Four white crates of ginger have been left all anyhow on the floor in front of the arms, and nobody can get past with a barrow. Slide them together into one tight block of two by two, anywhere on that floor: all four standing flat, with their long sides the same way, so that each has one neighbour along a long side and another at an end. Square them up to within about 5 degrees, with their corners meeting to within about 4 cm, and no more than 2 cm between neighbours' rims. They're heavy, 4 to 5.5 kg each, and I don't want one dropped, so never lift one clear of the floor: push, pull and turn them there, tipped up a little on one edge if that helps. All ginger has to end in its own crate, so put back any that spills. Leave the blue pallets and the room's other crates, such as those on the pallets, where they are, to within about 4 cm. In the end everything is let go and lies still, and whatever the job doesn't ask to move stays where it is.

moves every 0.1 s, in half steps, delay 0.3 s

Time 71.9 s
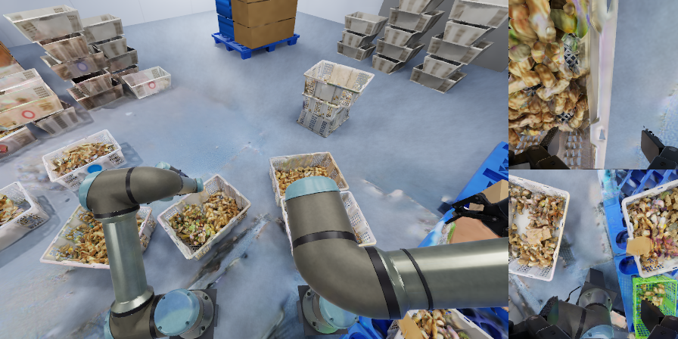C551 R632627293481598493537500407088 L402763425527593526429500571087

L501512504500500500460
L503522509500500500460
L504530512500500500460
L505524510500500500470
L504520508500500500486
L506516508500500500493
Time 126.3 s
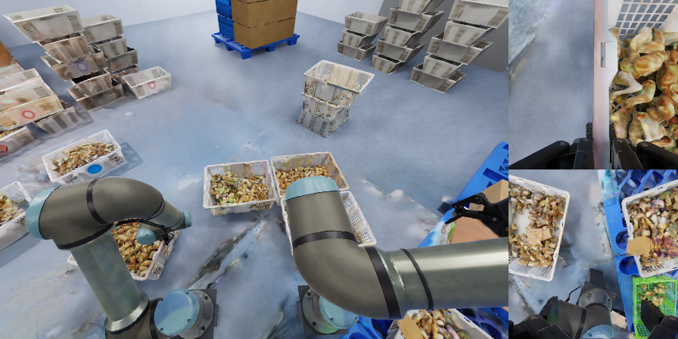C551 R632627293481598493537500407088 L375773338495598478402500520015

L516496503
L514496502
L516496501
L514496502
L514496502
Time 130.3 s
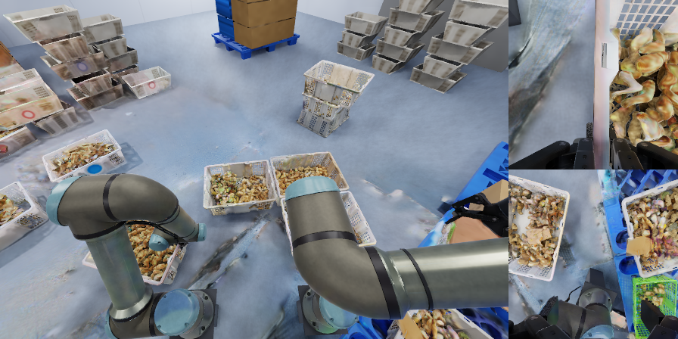C551 R632627293481598493537500407088 L397772333495598479402499521015

L515498501
L516496501
L516496501
L516496503
L516498503
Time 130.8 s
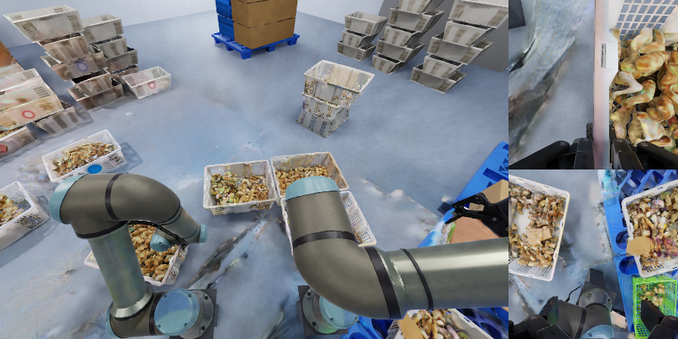C551 R632627293481598493537500407088 L400772332495598479403500522015

L516498503
L516496501
L516496501
L516496501
L516498503
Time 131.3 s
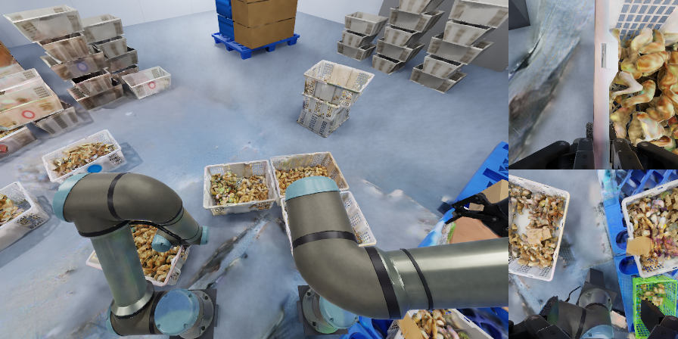C551 R632627293481598493537500407088 L402772332495598479403500522015

L516498503
L516498503
L516496501
L516496501
L518496502
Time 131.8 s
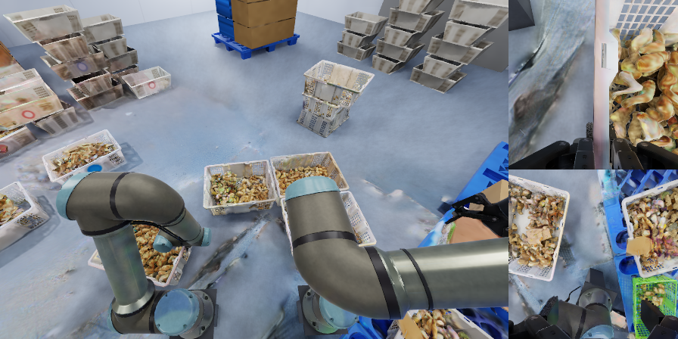C551 R632627293481598493537500407088 L405772331495598479402500522015

L518498504
L516498503
L516496503
L516496501
L516496501
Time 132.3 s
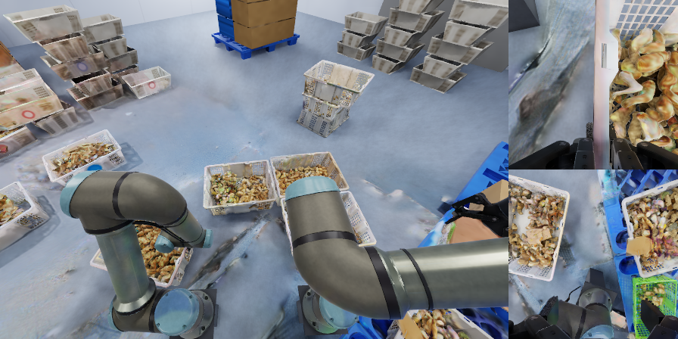C551 R632627293481598493537500407088 L408772331495598479403500522015

L512498502
L511498504
L511498504
L512498502
L512498502
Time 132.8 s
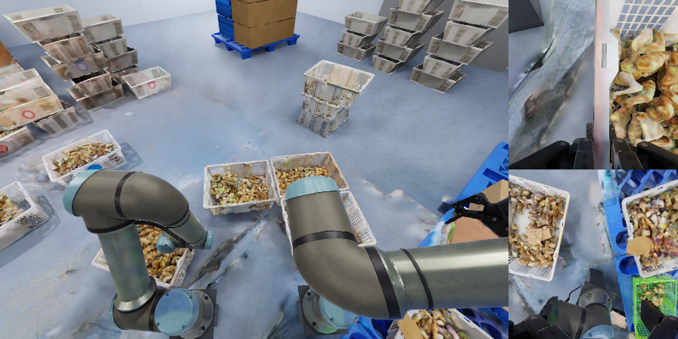C551 R632627293481598493537500407088 L410772330495598479403499522015

L512498502
L511496504
L509496503
L509496503
L509498503
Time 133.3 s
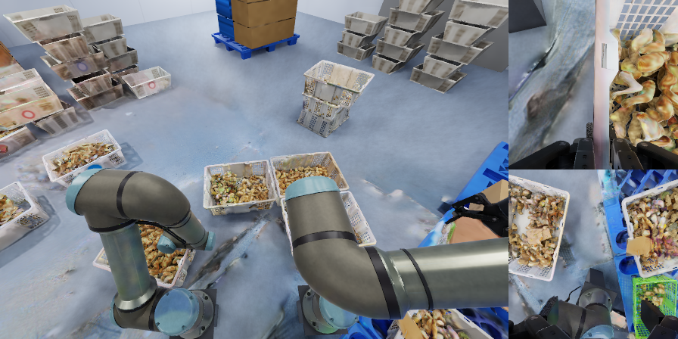C551 R632627293481598493537500407088 L412772330495598479403499522015

L511498504
L511498504
L509498503
L508498503
L509498503
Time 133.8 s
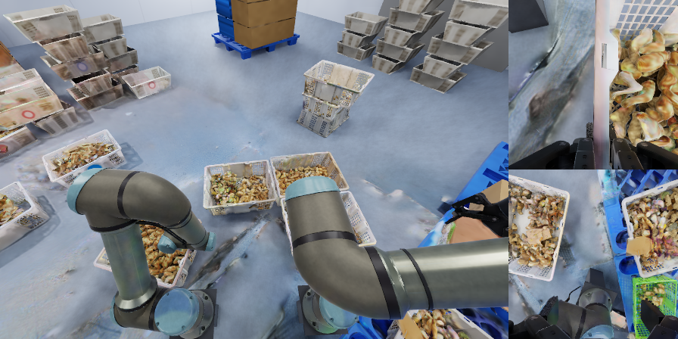C551 R632627293481598493537500407088 L413772330495598479403499522015

L510498501
L512498502
L509498503
L507498504
L505498504
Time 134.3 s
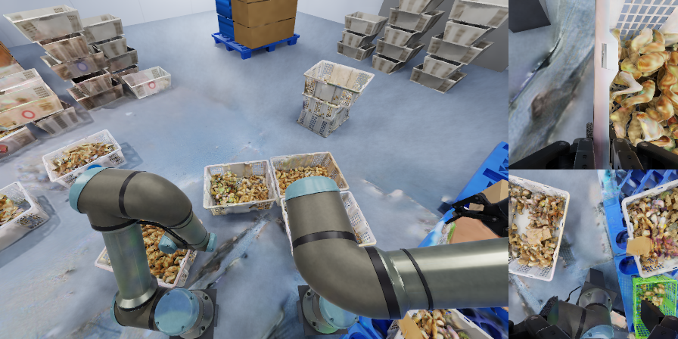C551 R632627293481598493537500407088 L414772330495598479403499522015

L505498504
L505498504
L505498504
L503498503
L503498503
L503498503
L505498504503502499490
L508498503503506499490
L509498503
L511498504
L512498502
L514498502
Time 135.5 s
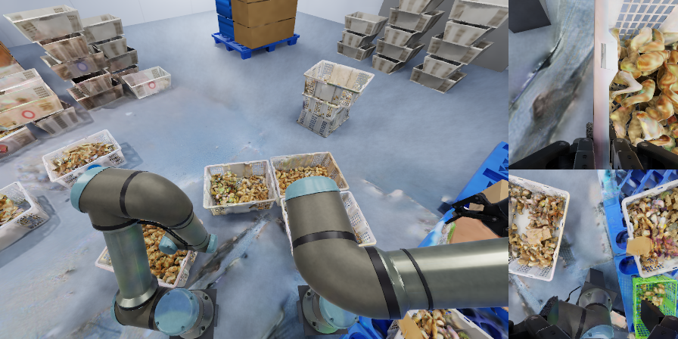C551 R632627293481598493537500407088 L415772329494598480403499524015

L515496501
L516496503
L516496501
L518498504
L518498502
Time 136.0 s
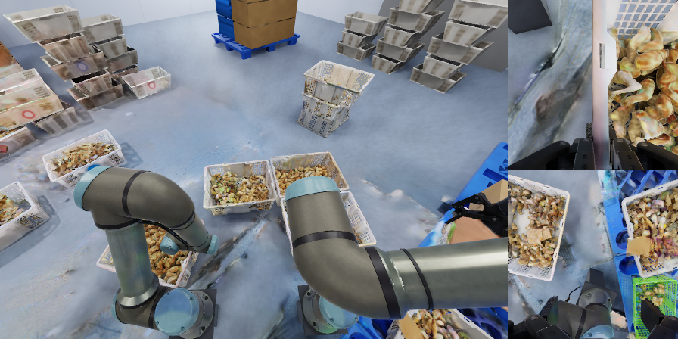C551 R632627293481598493537500407088 L417772329494598480403499525015

L518498502
L516498501
L500500500
L500500500500500500490
L487504502
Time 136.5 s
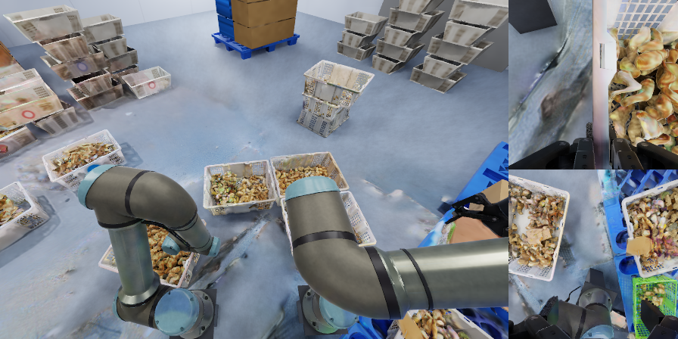C551 R632627293481598493537500407088 L420772329494598479403500525015

L491502501
L493500502
L504498501
L504498501
hold
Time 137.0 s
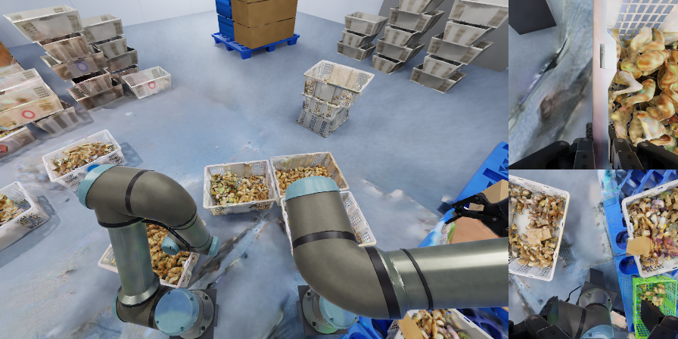C551 R632627293481598493537500407088 L419773329495598479403500525016

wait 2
L506498502
L508498501503500499490
L510496501
L511496504
L513494504
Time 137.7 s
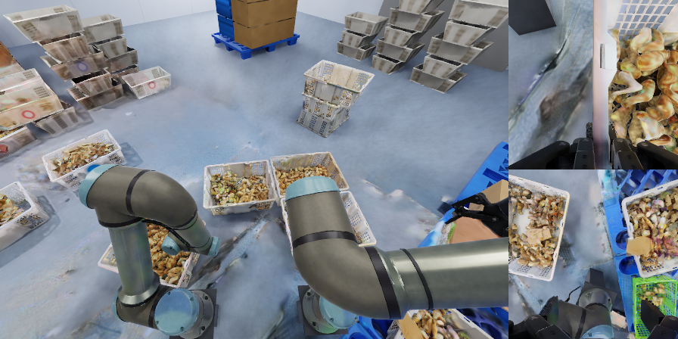C551 R632627293481598493537500407088 L419773328494598479403499525015

L514496502
L514494502
L514496502
L516496503
L516498501
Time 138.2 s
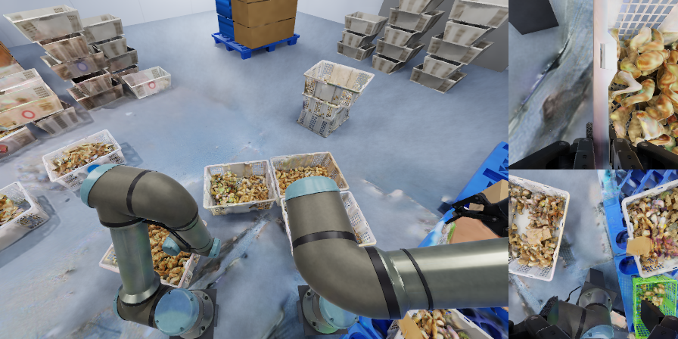C551 R632627293481598493537500407088 L421772328494598479403499525015

L516496501
L516496501
L516496503
L516498503
L516498503
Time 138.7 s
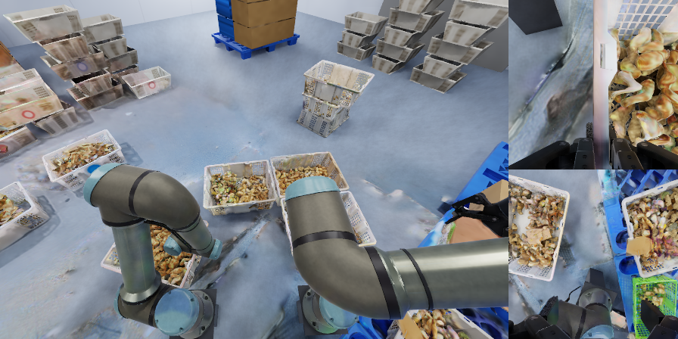C551 R632627293481598493537500407088 L423772328494598479403499525015

L516498503
L516498501
L516498501
L516498501
L516498503
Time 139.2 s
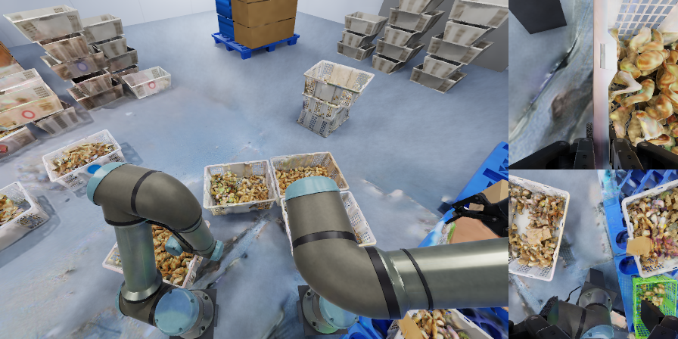C551 R632627293481598493537500407088 L426772327494598480403499525015

L516498503
L516498501
L516498501
L516496501
L516496503
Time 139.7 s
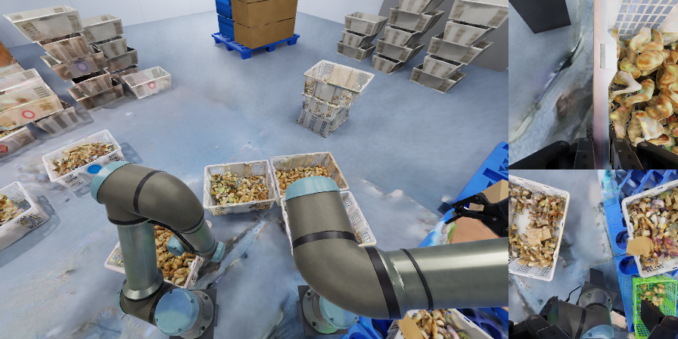C551 R632627293481598493537500407088 L428772327494598480403499525015

L516496503
L516498503
L516498501
L516498501
L516498501
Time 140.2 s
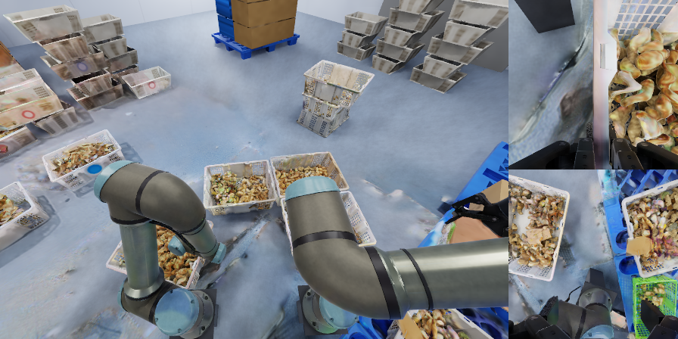C551 R632627293481598493537500407088 L430772327494598479403499525015

L516498503
L516498503
L516498503501498498490
L516498501
L516498501
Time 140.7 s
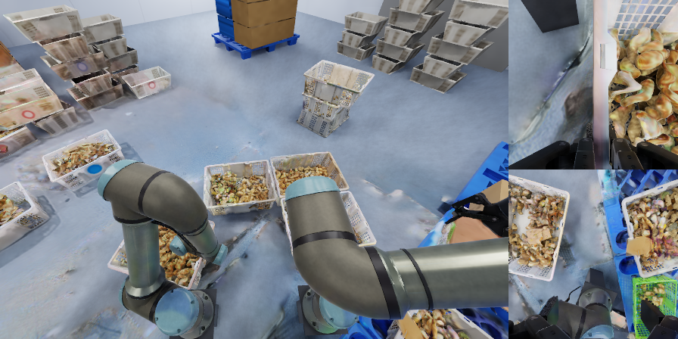C551 R632627293481598493537500407088 L433772327494598480403499525015

L518498502
L518498504
L518498504
L516498503
L516496501
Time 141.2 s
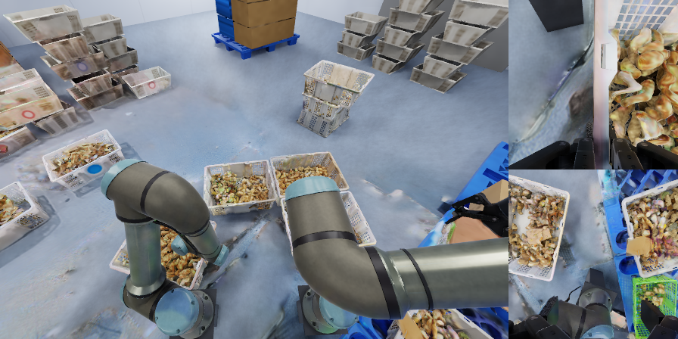C551 R632627293481598493537500407088 L435772327494598479403499524015

L516496501
L518496502
L518498504
L518498504
L516498503
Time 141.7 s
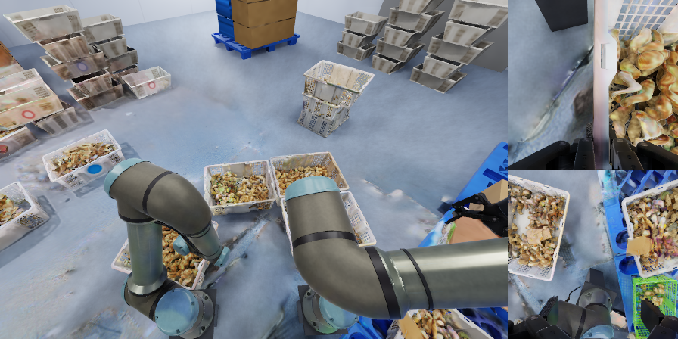C551 R632627293481598493537500407088 L438771326494598479403499524015

L518498504
L518498504503498499490
L518498504
L516498501
L516498501
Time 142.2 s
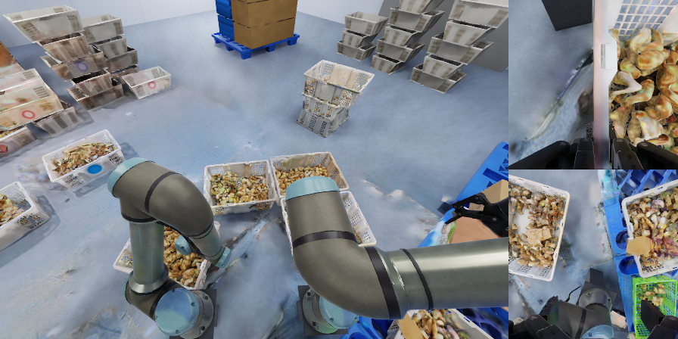C551 R632627293481598493537500407088 L440771326494598479403499524015

L516498501
L516498503
L516498503
L518498504
L520498504
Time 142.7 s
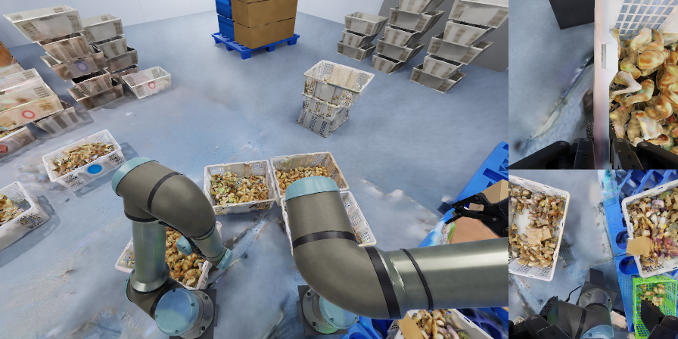C551 R632627293481598493537500407088 L443771326494598480403499523015

L518498504
L518498504
L518498504501498498490
L518498504
L518498502
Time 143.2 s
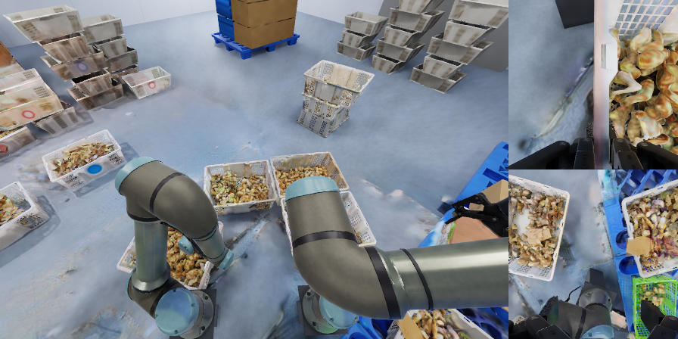C551 R632627293481598493537500407088 L445771326494598480403499523015

L516498501
L518498502
L518498504
L518496504
L518496504
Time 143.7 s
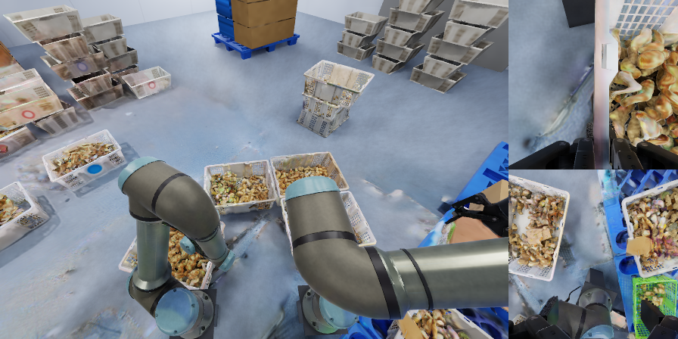C551 R632627293481598493537500407088 L447771326494598480403499522015

L518498504
L515498505
L513498504
L513496504
L515496505
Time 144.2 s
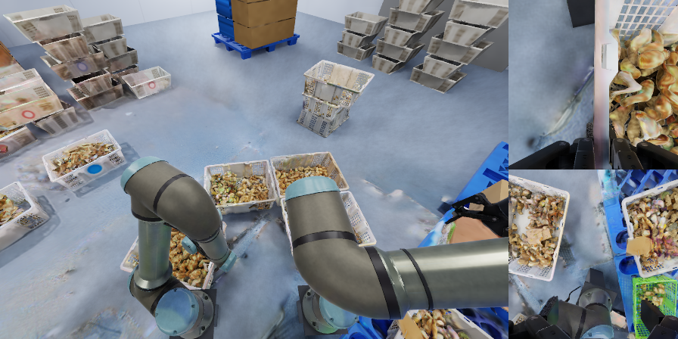C551 R632627293481598493537500407088 L450771326494598480403499522015

L515496505
L513498504501498496490
L513498504
L513498504
L511498504
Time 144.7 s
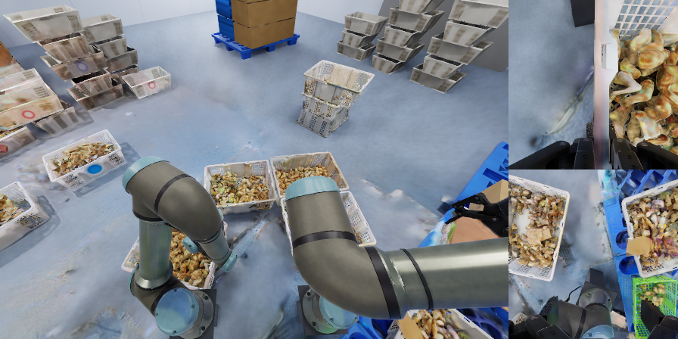C551 R632627293481598493537500407088 L451771326494598480403499522015

L513498504
L513498504
L514498502
L512498502
L511498504
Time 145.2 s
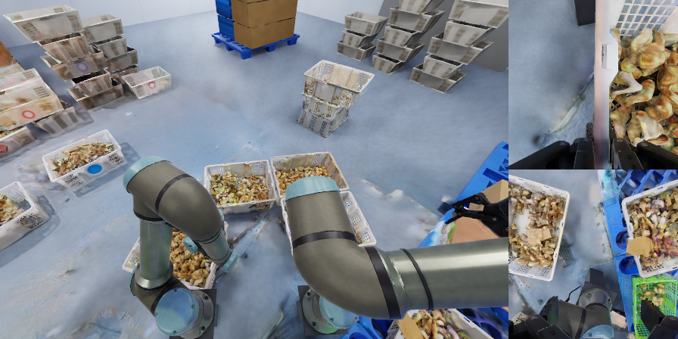C551 R632627293481598493537500407088 L452771326495598480402499522015

L513498504
L513498504
L511498504
L508498503
L508498503
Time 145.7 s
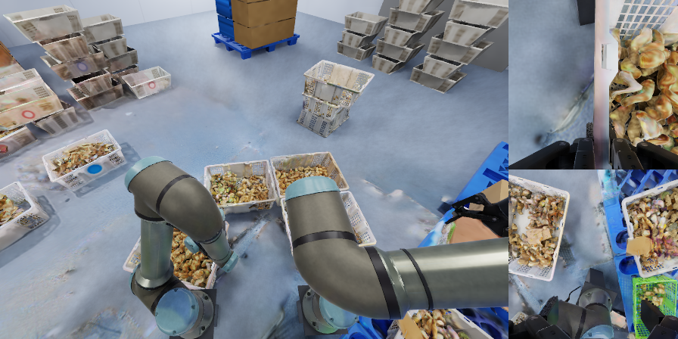C551 R632627293481598493537500407088 L454771326495598480402499522015

L508498503
L508498503
L508498503
L508498503
L508498503
L508498503
L508498501501504498490
L512498502
L514500502
L514500502
L516500503
L518498504
L520498504
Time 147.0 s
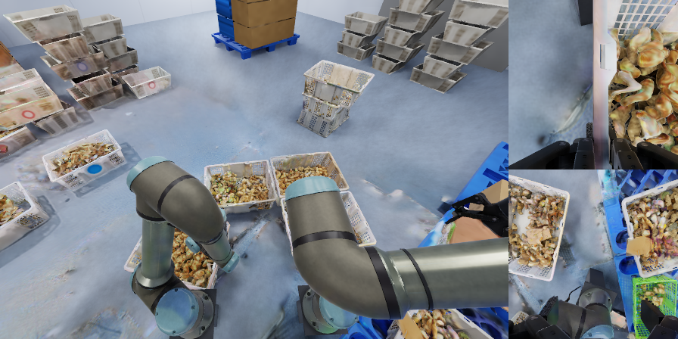C551 R632627293481598493537500407088 L455771326494598480403499523015

L520498504
L518498504
L516498501501498498490
L518498502
L518498502
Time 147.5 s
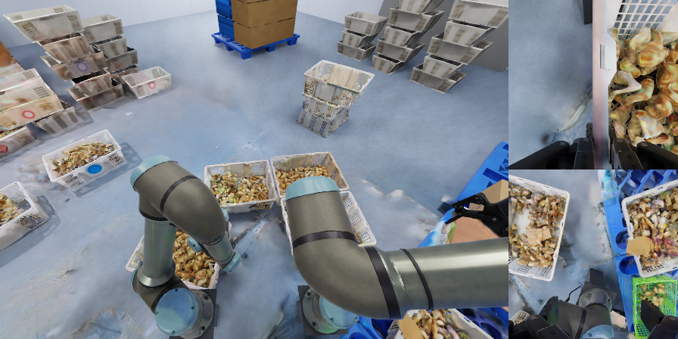C551 R632627293481598493537500407088 L457771326494598480403499523015

L518498504
L518498504
L518498504
L518498504
L518498502
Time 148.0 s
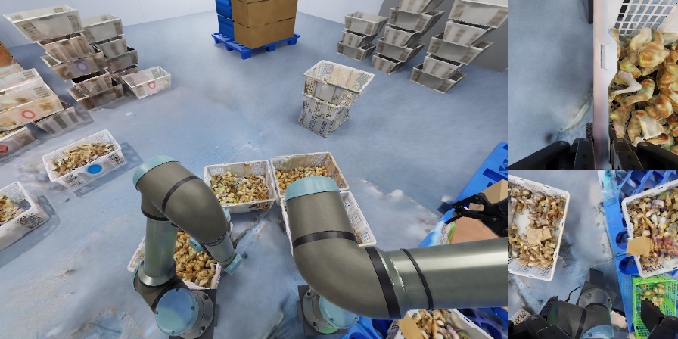C551 R632627293481598493537500407088 L459771326495598480403499522015

L518496502
L518496502
L518496504
L519496506501498498490
L519496506
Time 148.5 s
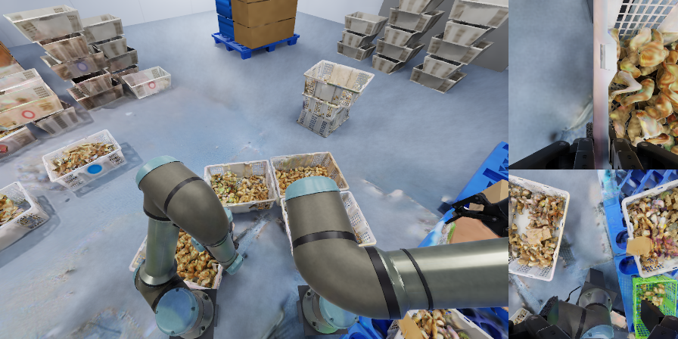C551 R632627293481598493537500407088 L462771326494598480403499522015

L520496504
L520496502
L520496504
L518496504
L518496504
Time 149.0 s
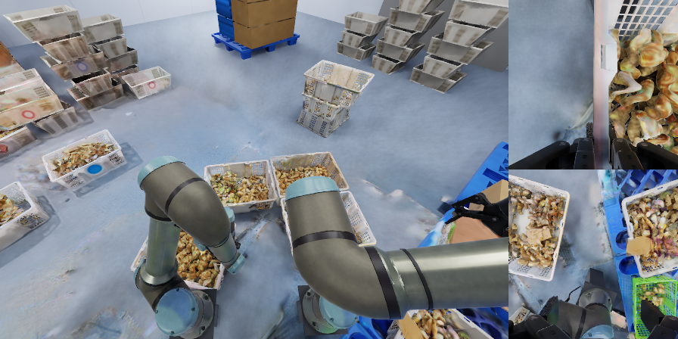C551 R632627293481598493537500407088 L464771326494598479402499522015

L518496504
L520496504
L520496504
L520496504501498498490
L519498506
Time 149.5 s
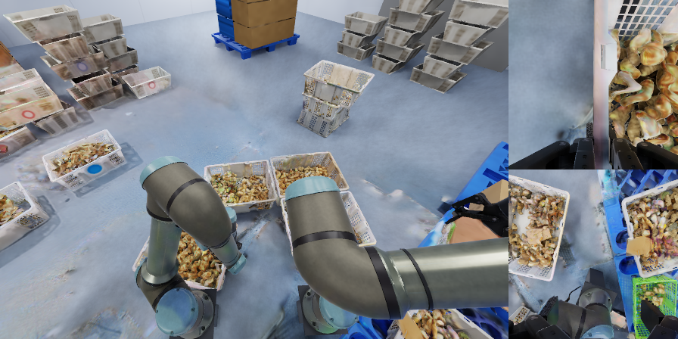C551 R632627293481598493537500407088 L466771326494598479402499522015

L520498504
L518498504
L518496504
L518496504
L518496504
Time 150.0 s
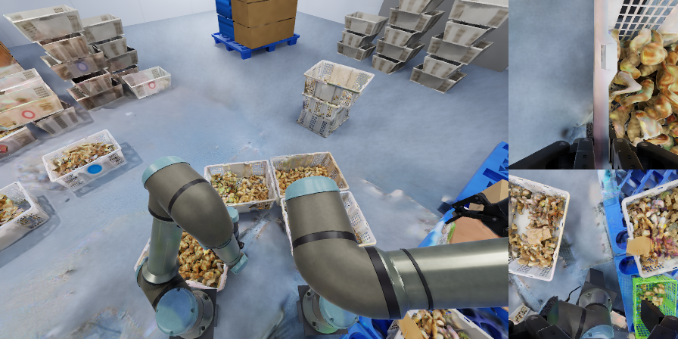C551 R632627293481598493537500407088 L469771326494598479402499521015

L520496504
L520496504501498496490
L520496504
L520496504
L518498504
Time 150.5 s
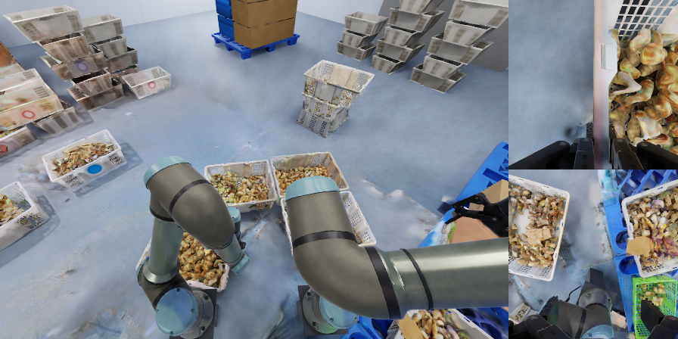C551 R632627293481598493537500407088 L470771327494598479402499521015

L518498504
L518498504
L520496504
L520496504
L518496504
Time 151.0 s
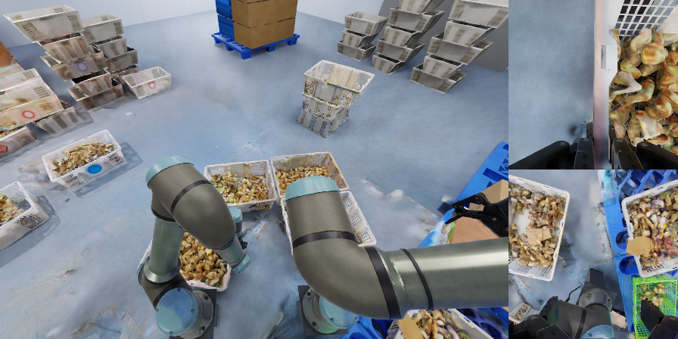C551 R632627293481598493537500407088 L473771327495598480402499520015

L518496504501498498490
L520496504
L520496504
L520496504
L518498504
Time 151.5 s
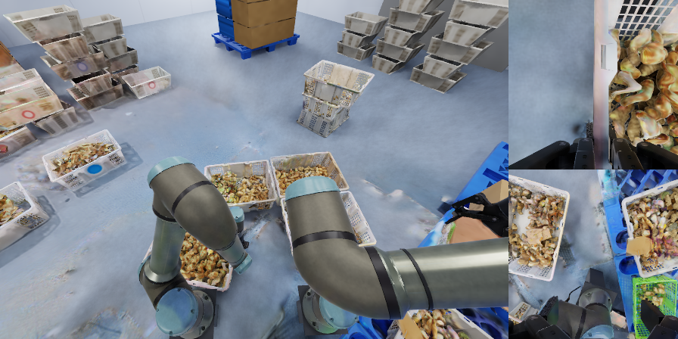C551 R632627293481598493537500407088 L475771327495598479402499519015

L520498504
L518498504
L520496504501498498490
L518496504
L520496504
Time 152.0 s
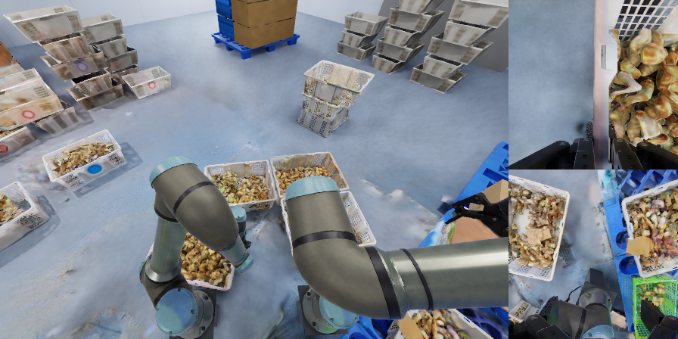C551 R632627293481598493537500407088 L477771328495598479402499519015

L518496504
L519496506
L517496506
L520496504
L518498504501498496490
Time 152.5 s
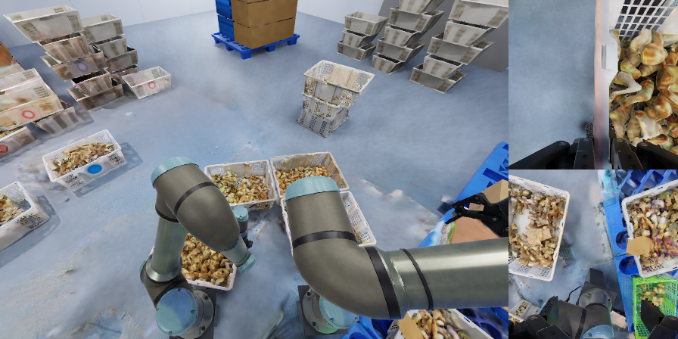C551 R632627293481598493537500407088 L479771328495598479402499518015

L520498504
L519498506
L520496504
L520496504
L518496504
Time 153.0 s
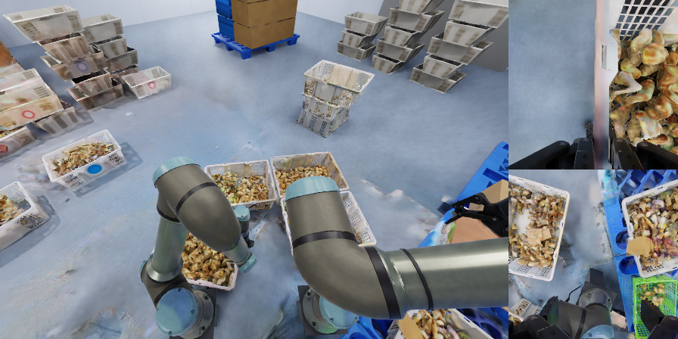C551 R632627293481598493537500407088 L481771328496598480402499517015

L515496505
L513496504501498498490
L513496504
L516496503
L516496503
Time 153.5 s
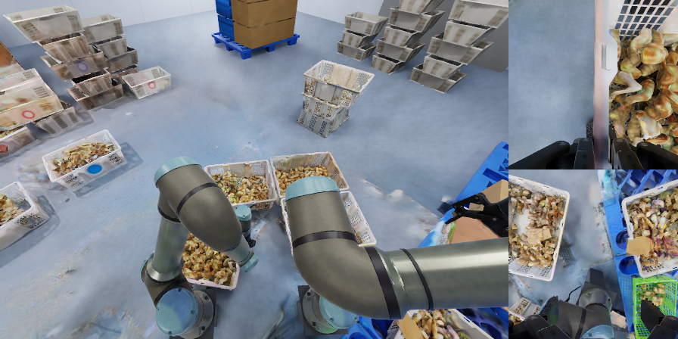C551 R632627293481598493537500407088 L483771329496598480402499517015

L516498503
L513498504
L513498504
L513496504
L514496502
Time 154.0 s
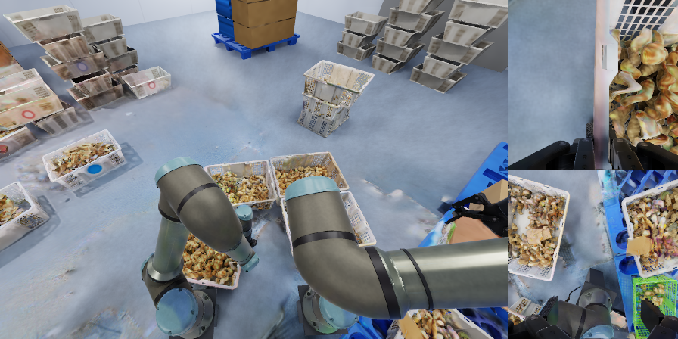C551 R632627293481598493537500407088 L485771329495598480401499517015

L514496502
L516496503
L515496505
L515496505
L513496504501498498490
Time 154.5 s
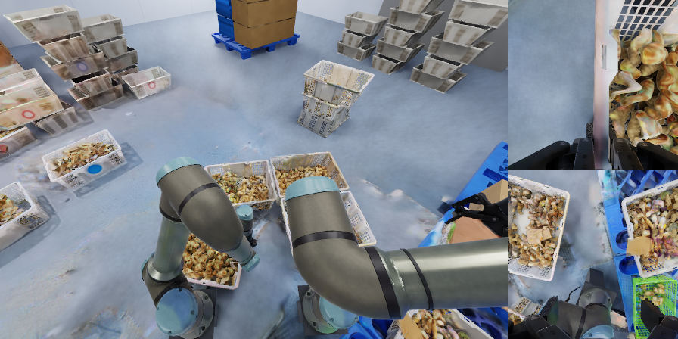C551 R632627293481598493537500407088 L485771329496598480401499517015

L514496502
L512496502
L509496503
L509496503
L509496503
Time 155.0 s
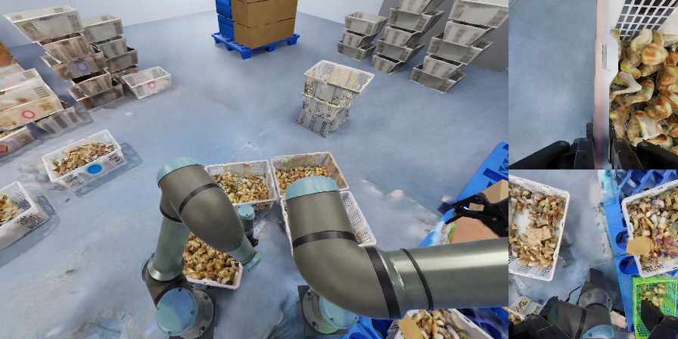C551 R632627293481598493537500407088 L487771330496598480401499516015

L509498503
L509498503
L509496503
L508496503
L508496503
L509496503501502498490
L512496502501506498490
L514496502
L516496503
L518496504
L518498502
L518498502
L518498502
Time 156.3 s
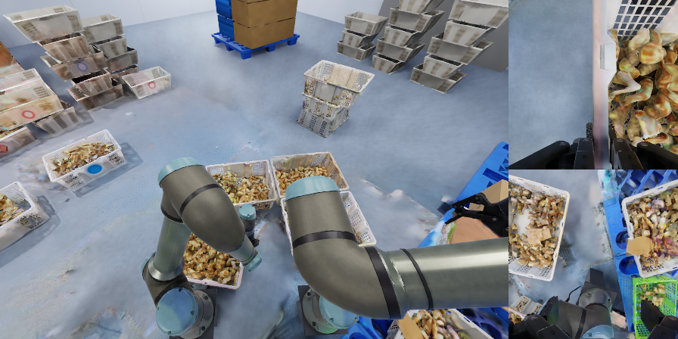C551 R632627293481598493537500407088 L488771330495598479402499518015

L520496502
L521496501
L519496500
L519496500
L518496502
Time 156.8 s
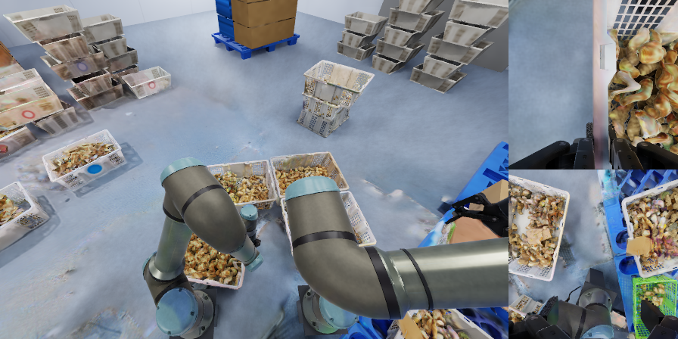C551 R632627293481598493537500407088 L490771329495598480402499518015

L520496502
L520496502
L520496502
L518496502
L518496502
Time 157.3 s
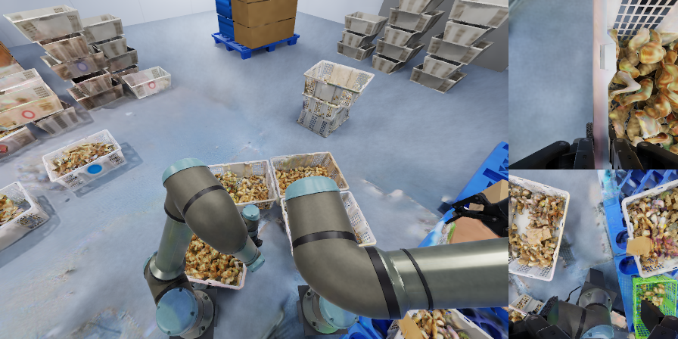C551 R632627293481598493537500407088 L492771329495598480402499518015

L518496502
L520498502501498496490
L520498502
L520496502
L520494502
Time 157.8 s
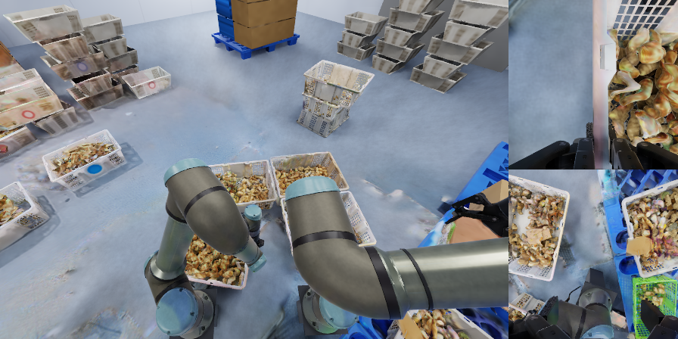C551 R632627293481598493537500407088 L494771329495598480402499518015

L518496502
L520496502
L520496502
L520496502
L520496502
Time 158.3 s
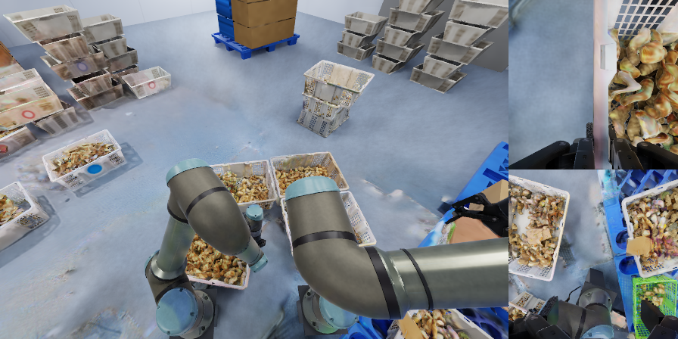C551 R632627293481598493537500407088 L496771329495598480402499517015

L518496504
L520496504501498498490
L518496504
L520496502
L520496504
